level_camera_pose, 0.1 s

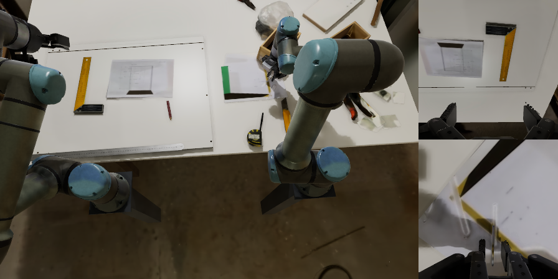R 284 1092 732, 0 100 0, -72 0 69, 23. L -479 686 565, -3 88 48, -100 0 -6, 88. Camera 1115, 0 93 36, 100 0 0
R571773433500600500428500569023 L380672391497588548400500494088

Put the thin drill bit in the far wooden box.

R571774433500600500428500569024
